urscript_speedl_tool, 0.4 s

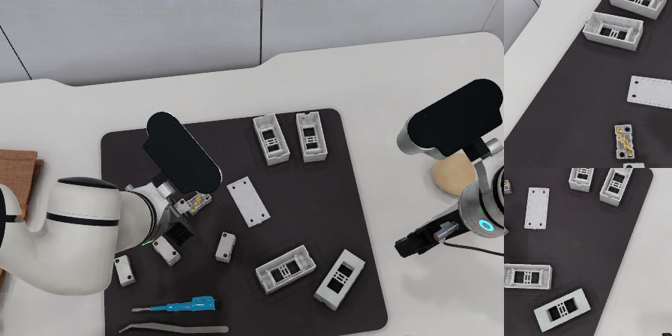R 205 627 235, -11 98 18, 84 0 54, 52. L -107 716 299, 8 90 42, 65 27 -71, 20. Camera 789, 0 89 46, 100 0 0

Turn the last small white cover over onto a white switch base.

speedl(in_tool([0.001, 0.000, 0.000, 0.00, 0.00, 0.00]), a=5) # right
rq_move(40) # right
speedl(in_tool([0.054, -0.004, 0.065, 0.00, 0.00, 0.00]), a=5) # left
rq_move(255) # left
